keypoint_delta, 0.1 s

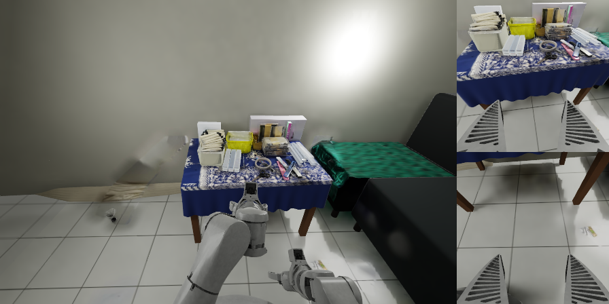R 236 851 380, -3 87 48, 100 3 2, 119. L 77 559 496, 9 64 76, 99 0 -11, 119. Base. Camera 633, 0 53 85, 100 0 0

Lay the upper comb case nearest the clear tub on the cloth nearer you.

R500500500 L500500500500500500500500500 B509503500
